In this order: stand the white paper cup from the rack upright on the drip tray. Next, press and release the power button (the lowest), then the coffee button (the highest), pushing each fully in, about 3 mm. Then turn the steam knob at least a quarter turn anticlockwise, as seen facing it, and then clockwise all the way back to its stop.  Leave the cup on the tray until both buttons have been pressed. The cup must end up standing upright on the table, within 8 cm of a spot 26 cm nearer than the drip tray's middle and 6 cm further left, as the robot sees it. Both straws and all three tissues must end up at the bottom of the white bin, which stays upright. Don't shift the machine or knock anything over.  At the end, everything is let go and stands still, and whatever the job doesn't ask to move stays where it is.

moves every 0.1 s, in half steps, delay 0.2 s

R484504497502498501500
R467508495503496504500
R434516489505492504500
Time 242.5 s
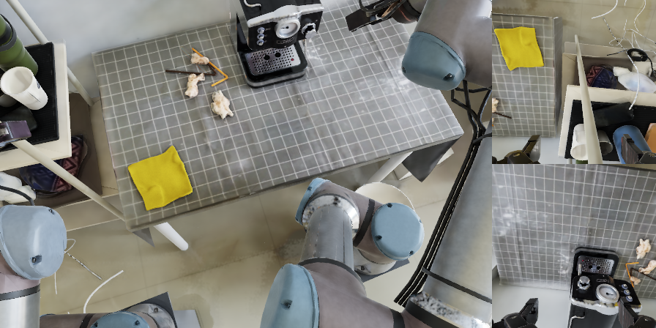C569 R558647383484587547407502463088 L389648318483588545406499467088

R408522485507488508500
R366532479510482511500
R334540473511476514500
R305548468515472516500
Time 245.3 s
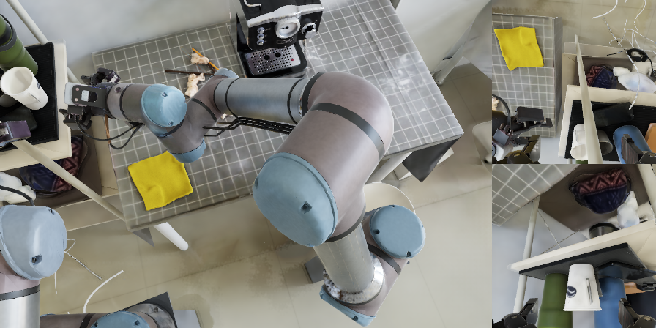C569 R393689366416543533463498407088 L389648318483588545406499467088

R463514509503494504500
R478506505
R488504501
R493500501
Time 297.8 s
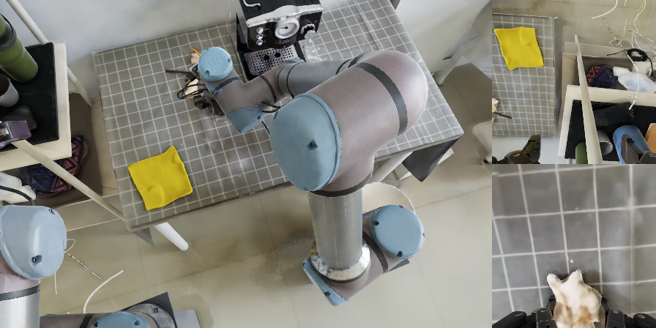C569 R478752393496598520402500481047 L389648318483588545406499467088

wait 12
R502496501
R503488499
R504460497
R503432495
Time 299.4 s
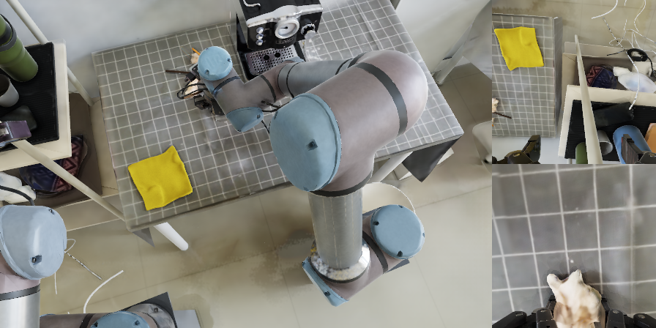C569 R478752393496598520402500481047 L389648318483588545406499467088

R503404493
R502384490
R502394492
R502408492
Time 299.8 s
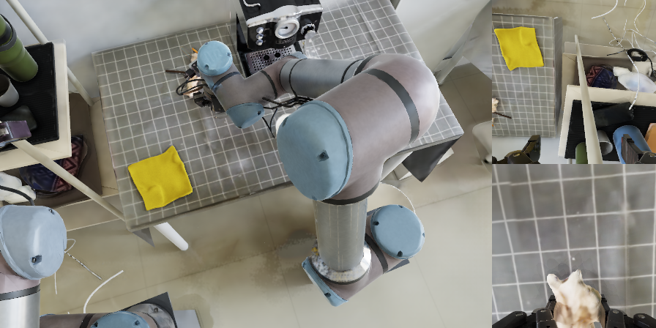C569 R478745392497598520402500481047 L389648318483588545406499467088

R500438496
R499460497
R498478499
R498488499
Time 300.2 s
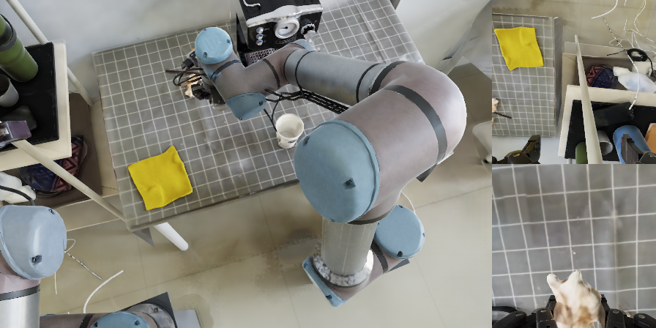C569 R479735391496598520402500481047 L389648318483588545406499467088

R497492501
R499496502
hold
hold
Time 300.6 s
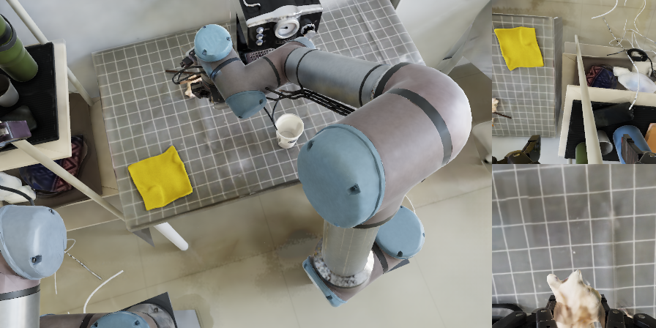C569 R479732391496598520402500481047 L389648318483588545406499467088

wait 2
R506490492500504500490
R512480484499508502490
R534460465496518503490
R554446446495526502490
R594432432491540505490
